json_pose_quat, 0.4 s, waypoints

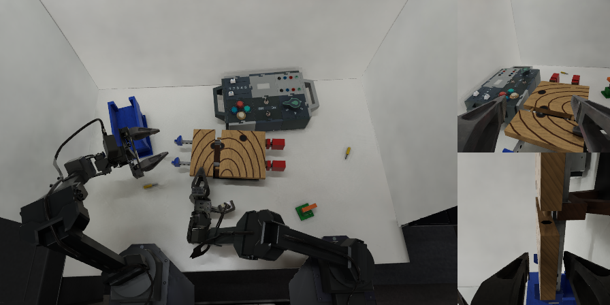R 296 116 108, 100 -8 0, 0 0 -100, 35. L 338 221 265, 34 -94 0, -93 -34 -13, 67. Camera -20 32 1017, 39 -1 -92, -4 -100 -1
{"right": {"position": [0.296, 0.116, 0.108], "rotation": [0.479, -0.482, 0.519, -0.518], "gripper": 0.035}, "left": {"position": [0.338, 0.221, 0.265], "rotation": [0.364, 0.552, -0.444, 0.604], "gripper": 0.067}}

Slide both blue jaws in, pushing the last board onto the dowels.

{"right": {"position": [0.285, 0.116, 0.112], "rotation": [0.466, -0.494, 0.531, -0.507], "gripper": 0.036}, "left": {"position": [0.340, 0.221, 0.262], "rotation": [0.336, 0.565, -0.441, 0.611]}}
